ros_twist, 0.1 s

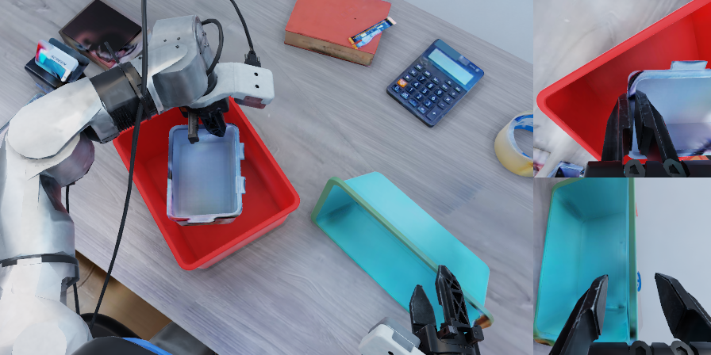R 283 -131 148, 81 47 -35, 44 -9 89, 45. L 324 211 101, -1 -18 -98, -79 -60 12, 2. Camera 112 -16 696, 30 20 -93, 56 -83 0

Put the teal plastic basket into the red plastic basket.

right_twist: {linear: {x: 0.000, y: 0.000, z: 0.000}, angular: {x: 0.00, y: 0.00, z: 0.00}}
right_gripper: {position: 0.044}
left_twist: {linear: {x: 0.007, y: 0.008, z: 0.149}, angular: {x: 0.00, y: -0.03, z: 0.00}}
left_gripper: {position: 0.000}
